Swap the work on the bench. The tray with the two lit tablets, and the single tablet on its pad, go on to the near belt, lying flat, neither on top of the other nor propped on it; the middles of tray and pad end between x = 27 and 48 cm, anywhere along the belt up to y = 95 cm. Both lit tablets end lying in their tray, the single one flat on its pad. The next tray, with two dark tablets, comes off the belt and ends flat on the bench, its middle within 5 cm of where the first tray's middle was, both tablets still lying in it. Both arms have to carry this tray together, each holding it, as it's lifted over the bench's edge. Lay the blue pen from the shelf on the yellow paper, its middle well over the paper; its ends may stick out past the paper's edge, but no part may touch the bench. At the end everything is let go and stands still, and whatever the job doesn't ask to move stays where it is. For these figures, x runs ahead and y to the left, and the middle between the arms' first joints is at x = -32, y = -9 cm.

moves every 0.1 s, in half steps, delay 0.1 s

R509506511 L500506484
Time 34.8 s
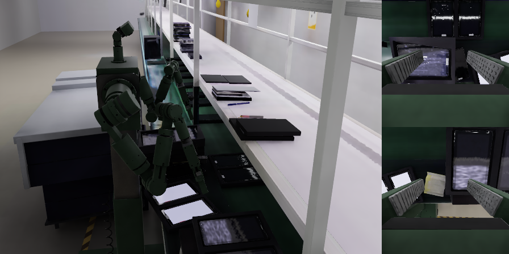C520 R516688586533595503512499401087e469676574 L505687804530595503512500401087e449672802

R515512524502498498500 L502514468500498498500
R525518540503498496500e485502478 L504524444499498496500
R533524551503498496500e487502476 L502532426499498496500
R538532560503496496500 L500538409499496496500
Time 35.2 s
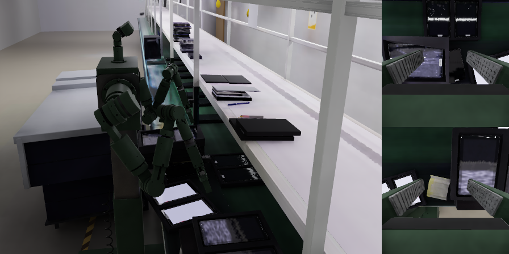C520 R521691593535594505513500401087e467677572 L506691795532595504513499401086e446675798

R547538571505496497500 L502542399499496496500
R548540575505496497500 L500546397499496496500
R548538577505496495500 L500546397499496494500
R538546576505496495500 L491554402499496492491
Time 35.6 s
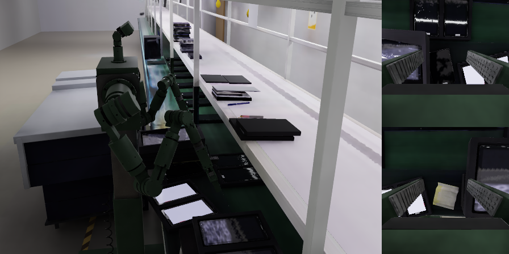C520 R532699609539592509516503401087e464678574 L508700773537593504517498401086e437680788

R530552573507496493500 L480562406499494492491
R515560569507494491489 L466574421497492490474e389526467
R500570563507492491489 L457580432496490485482e362522475
R494542531505496497478 L467550463499494494474
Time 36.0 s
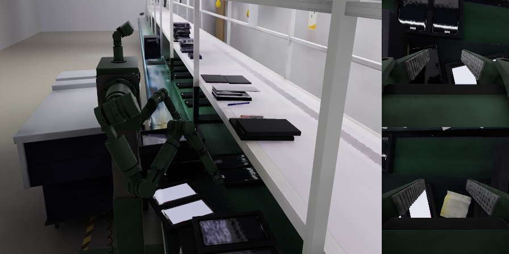C520 R539712628546587518522508403074e456680575 L503715751547588505523493403054e420685781

R494512503500500502488 L485516494502500502488
R500502500500500500494 L500500500500500500492
hold
hold
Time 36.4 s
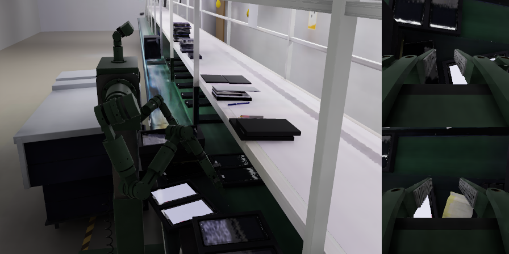C520 R538714628545587518522508403060e453681574 L501717750547588505523493403041e412686781

hold
hold
R495508503502500500496 L508516499501498496500
R491516507502498498500 L516532498499494492500
R486526510503496494492 L524554499497492490500e446500497
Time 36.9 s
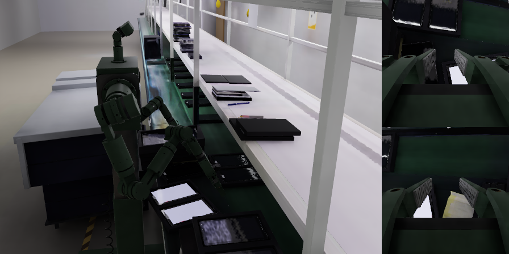C520 R537715629546587519522509403058e451682574 L503719750549587506524492403041e410686781

R482534514505496495495 L533570496498490486500e436498493
R475544517505496495490 L519586493498486484500
R473552521507494491492 L514598488497486479500
R465558519507494491494 L474586480498488484500
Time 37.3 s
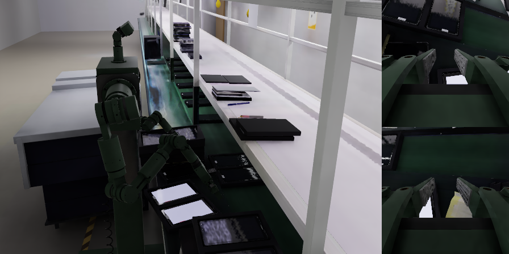C520 R533724634551582525527513405043e437682568 L510738748561578509533485407041e395685782

R461562519507494493500 L437570473500490486500e410480482
R463562521507494493500 L419546469499494490500e405474475
R463560521507494493500 L405530471501496496500
R461558519507494495500 L407520471498496498500
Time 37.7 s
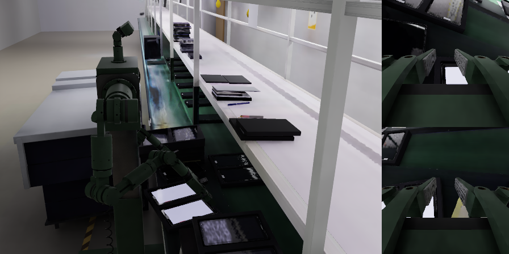C520 R526736639555577533533516407042e422680563 L494748742567573513537482409041e378681781

R461556517505494495500 L407518471498498498500
R463552517505496495500 L409518471499498496500e429464486
R465548517505496495500 L409516471e432460481
R472538512503496496500 L413516474500498498500
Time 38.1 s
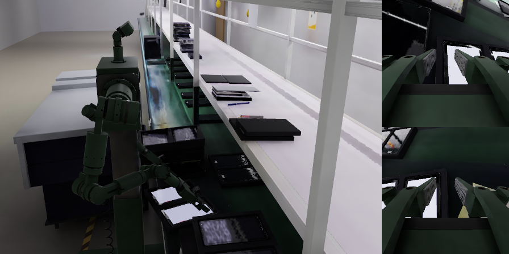C520 R520746643557573538537518409042e413678562 L477751736569571513538480410041e366676780

R477532509503498496500 L425514476501498496500
R483522508 L446510483
R487516504502498500500 L465506489498498500500e470476480
R495508503 L484504496e477480479
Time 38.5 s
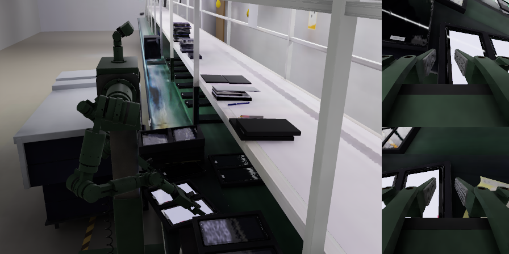C520 R515752645558570541539519410042e408676563 L463753732571570514539478410041e359671779

R498504498 L494502501
L500500500
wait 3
R498512500 L500512500500500500496
R498526498 L500526500
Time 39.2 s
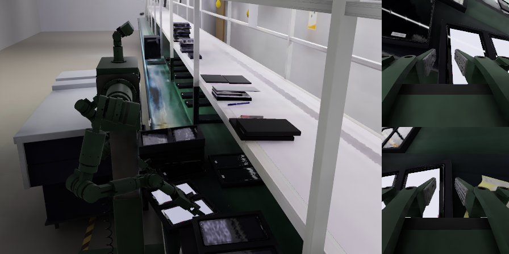C520 R515754645558570541540520410042e407676563 L462755732570570514539478411041e357669777

R498536498498502500496 L500536500
R498540498 L502540502e512506487
R496532499 L502530502e506502485
R498522498 L498522502
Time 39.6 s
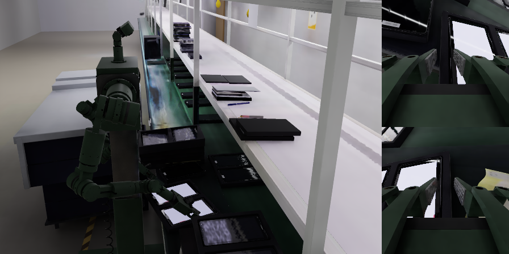C520 R515761645559570540539519410038e406677566 L462763732570570514539479411037e360671776

R500510500500500500489 L500510500502500500489
R500502500500500500489 L502502500502500498489
R502500500500500500493 L502500500500500500493
hold
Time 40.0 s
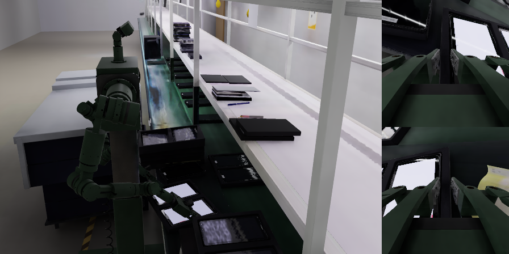C520 R515763645559570540539519410024e406677567 L462764732570570514539479410025e360671775

hold
hold
R500500500500500500476 L498500500500500500475
R500500500500500500476 L498500500500500500475
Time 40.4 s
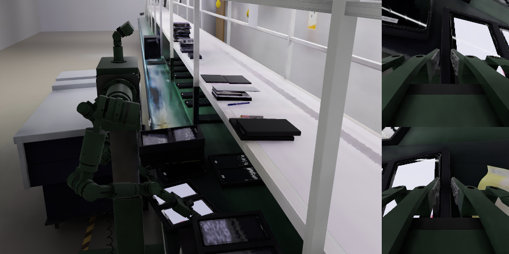C520 R515763645559570540539519410022e406677567 L462764732570570514539479410022e360671775

R500500500500500500481 L500502500500500500481
R500500500500500500481 L500502500500500500481
R500500500500500500481 L500500500500500500481
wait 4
R501486496 L500486498
R501472494 L501474494
R506464487500502500490 L512466489
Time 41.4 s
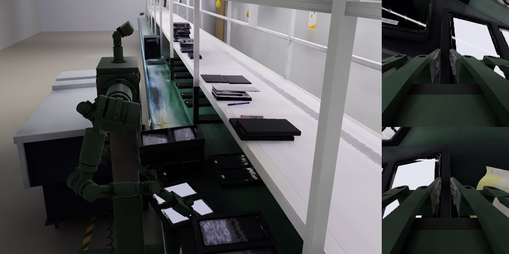C520 R515760644558571540539519410020e406676565 L462761731570570514539479410020e359670774

R511460481500504500490 L522458489500504500490
R518472474500508500490 L540470487500508500490
R525486467500512500490 L556484487500510502490e511504481
R529494462502514502490 L577490486500514502490e525512479
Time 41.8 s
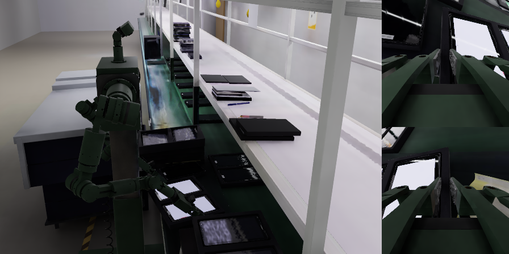C520 R518754638560571536533519408020e407676563 L470755728570571510534479408020e361671772

R532498456502516502490 L587494484500516502490
R545500454500520502490 L607494482500518502490
R551500452499520504490 L618494482500518502490
R563498464502516502490 L621492486500516500490
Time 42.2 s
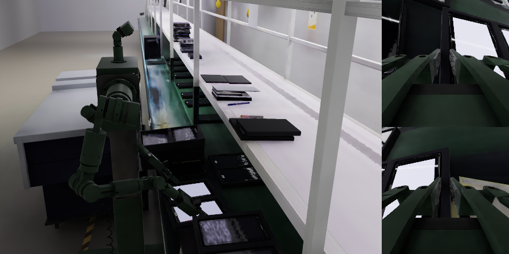C520 R527755628563573528520519404020e410678565 L492755724569573500521480404020e372676768

R574500474502514500490 L620494490500512500490
R583500487500510500490 L613496497500508498490
R589498498 L609494503e596524503
R596498503 L602496506e594518503
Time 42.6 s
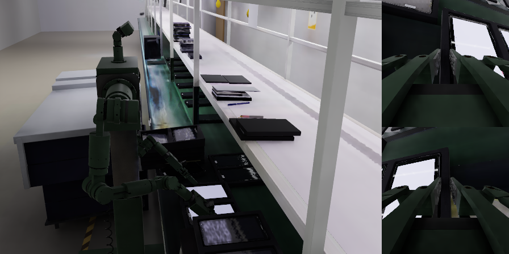C520 R544755625564573523513520403020e423681568 L516755723568573495515480403020e391682766

R598498507 L602496510
R598498507 L600496510
R598498507 L600494510
R598498507 L602496510
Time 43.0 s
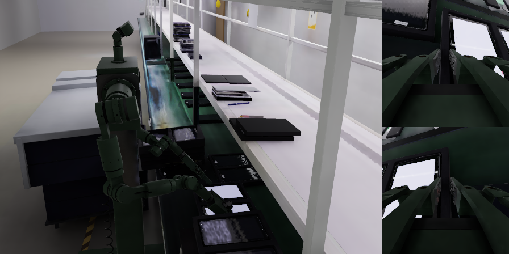C520 R565756627564573524513520403020e442682572 L537756725569573495515480403020e411683765

R598498507 L602496510
R598498509 L600494510
R598498509 L600494510
R592496508 L594494509
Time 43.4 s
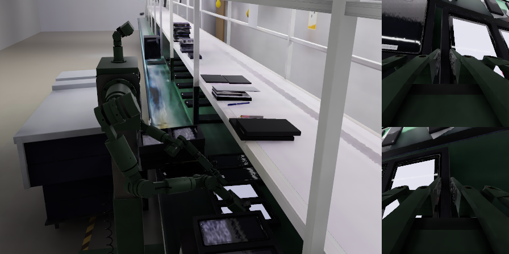C520 R585757628564573524513520403020e461679578 L557756726569573495515480403020e430680765

R584496507 L586494508
R568498505 L570494507
R556498506 L558494506
R540510503 L544508504
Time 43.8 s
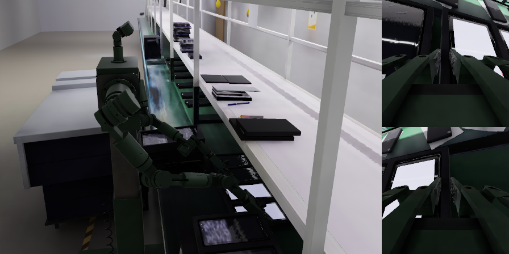C520 R599757630564573524513520403020e475673584 L571756728569572495515480403020e445674765

R528520502 L532516502
R514522502 L518518502
R506518501 L508518503
R502510500 L502510500
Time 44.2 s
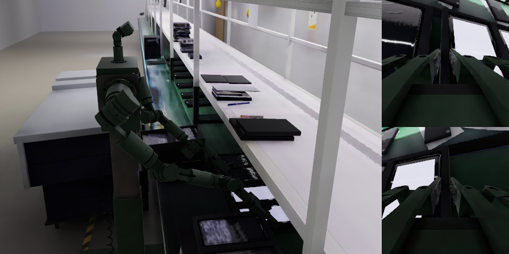C520 R604762630564573524513520403020e481669589 L576761728569572495515480403020e454668764

L502498500
hold
Le507498507
Le507498507
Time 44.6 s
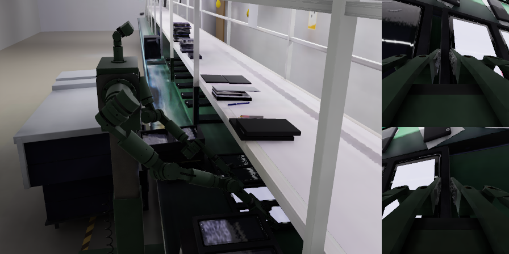C520 R604762630564573523513520403020e481669590 L576761728569572496515480403020e455668765

hold
hold
hold
hold
